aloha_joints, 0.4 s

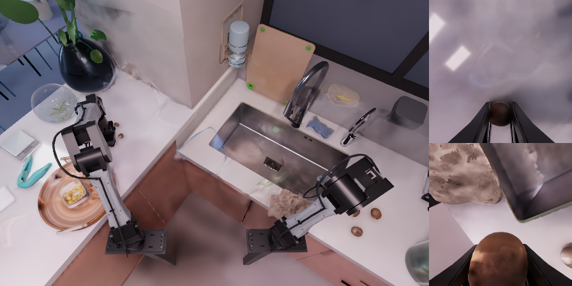R joints -61 111 55 -40 -2 -89, 138 -486 -36, -3 11 -99, 48 -87 -11, 44. L joints 21 133 103 -61 -4 -83, 408 420 13, -3 6 -100, 97 24 -1, 21. Camera -135 -20 968, 49 -1 -87, -1 -100 1
[0.374, 2.318, 1.805, -1.062, -0.061, -1.443, 0.22, -1.061, 1.937, 0.956, -0.701, -0.034, -1.559, 0.45]

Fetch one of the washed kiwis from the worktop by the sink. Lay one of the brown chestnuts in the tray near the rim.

[0.371, 2.277, 1.882, -1.182, -0.059, -1.448, 0.17, -0.972, 1.895, 0.940, -0.725, -0.043, -1.468, 0.39]
